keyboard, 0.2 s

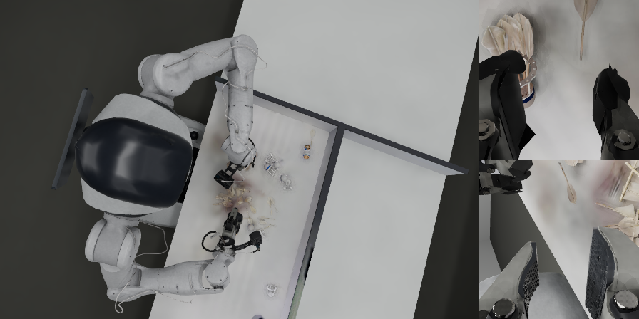R -21 1337 -70, 25 44 86, 11 87 -48, 28. L -17 1380 131, -5 100 -6, -80 0 61, 37. Camera 1462, 0 100 10, 100 0 0

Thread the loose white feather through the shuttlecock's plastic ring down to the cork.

R> a1 f1 w3 i1 x7 L> a4 f6 s2 x1
